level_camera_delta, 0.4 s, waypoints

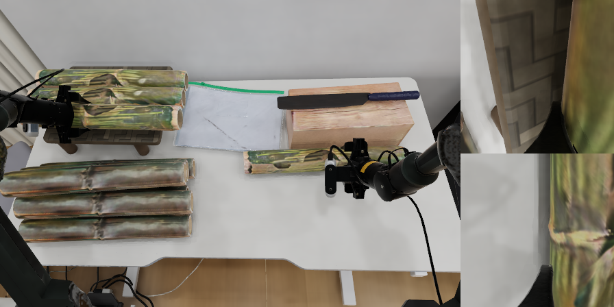R 254 766 377, -11 80 59, -2 -60 80, 74. L -434 703 508, 28 83 49, 5 -52 85, 61. Camera 855, -5 88 48, 100 6 0

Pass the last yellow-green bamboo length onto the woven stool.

R500500499498500500499 L500499501501498500484
